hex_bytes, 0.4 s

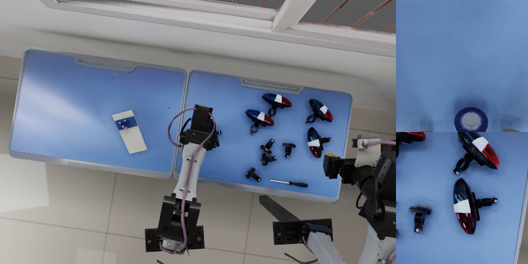R 411 912 -32, -1 87 48, 100 -1 4, 94. L 58 1201 36, 34 94 8, -19 -1 98, 33. Camera 1217, 0 100 4, 100 0 0

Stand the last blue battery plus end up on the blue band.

8008008008008008000008008008007F98037FFEF7
